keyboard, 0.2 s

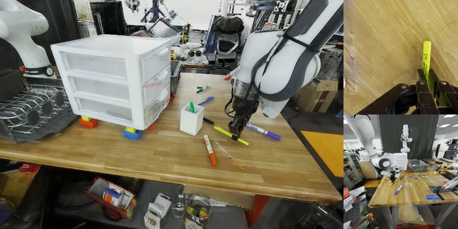R 240 396 469, 1 100 -2, -70 -1 -72, 10. Camera 420, 1 55 84, 100 -2 0

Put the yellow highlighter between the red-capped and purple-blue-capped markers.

> f4 x10
